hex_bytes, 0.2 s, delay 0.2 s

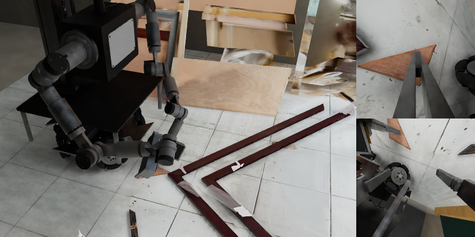R -158 993 1106, -42 79 45, -20 40 -90, 91. L -116 1144 1238, -45 82 -35, -88 -48 1, 0. Camera 1166, 0 56 83, 100 0 0

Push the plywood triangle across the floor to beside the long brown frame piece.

80080080080080080000080E7F2811800800800FFF
